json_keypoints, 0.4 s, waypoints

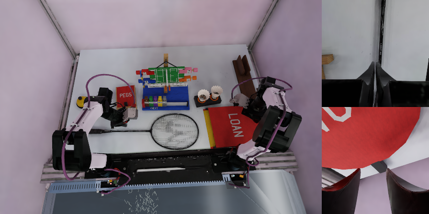R 215 -452 64, 4 -3 -100, 87 -49 5, 40. L 206 212 71, -1 -59 -81, -100 -1 2, 0. Camera -184 38 978, 47 -1 -88, -4 -100 -2
{"right": {"points": [209.9, -448.3, 183.5, 188.7, -437.3, 62.1, 241.1, -467.1, 65.2]}, "left": {"points": [207.5, 282.0, 167.7, 195.9, 211.6, 70.7, 215.9, 211.7, 70.3]}}

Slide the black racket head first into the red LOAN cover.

{"right": {"points": [204.5, -449.0, 171.6, 179.1, -432.9, 51.7, 231.1, -462.7, 51.6]}, "left": {"points": [199.1, 275.8, 151.4, 189.4, 200.1, 58.3, 209.4, 199.7, 58.7]}}
